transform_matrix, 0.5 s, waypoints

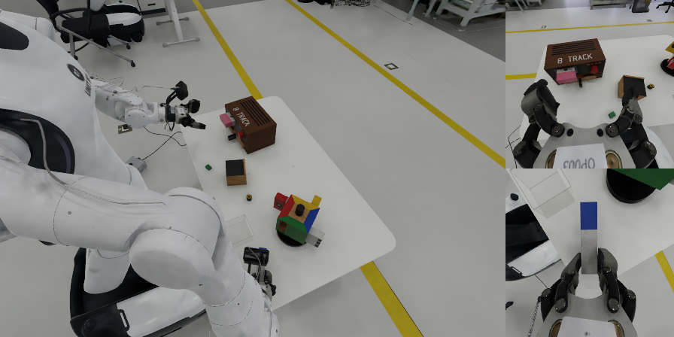R 381 -379 65, 33 56 -76, 86 -50 1, 28. L 399 239 220, 95 -10 -29, -10 -99 0, 120. Camera 281 -559 865, 24 57 -78, 92 -39 0
right matrix: 0.374 0.865 0.335 0.381 0.663 -0.502 0.555 -0.379 0.648 0.014 -0.761 0.065; gripper: 0.028
left matrix: 0.292 -0.101 0.951 0.399 -0.028 -0.995 -0.097 0.239 0.956 0.001 -0.293 0.220; gripper: 0.120

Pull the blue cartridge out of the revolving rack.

right matrix: 0.377 0.865 0.332 0.378 0.663 -0.502 0.556 -0.379 0.647 0.011 -0.762 0.060; gripper: 0.048
left matrix: 0.292 -0.101 0.951 0.399 -0.028 -0.995 -0.097 0.239 0.956 0.002 -0.293 0.220
